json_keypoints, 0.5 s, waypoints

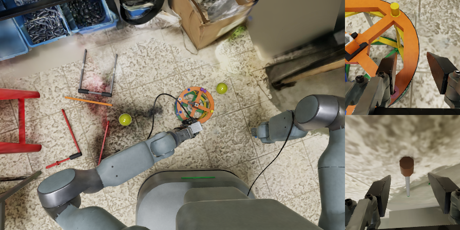R 267 -513 48, 7 -68 -73, 100 9 0, 49. L 298 -18 160, 29 -64 -71, -91 -41 0, 38. Camera 293 200 1105, 5 -9 -100, -1 -100 9
{"right": {"points": [258.7, -431.0, 135.3, 232.0, -516.2, 48.0, 301.2, -509.7, 48.2]}, "left": {"points": [262.7, 59.4, 245.4, 271.4, -29.6, 160.3, 324.1, -6.0, 160.5]}}

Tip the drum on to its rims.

{"right": {"points": [258.6, -431.1, 135.4, 231.9, -516.2, 48.0, 301.3, -509.7, 48.2]}, "left": {"points": [272.7, 40.9, 224.1, 281.1, -47.5, 138.8, 331.5, -25.4, 138.6]}}
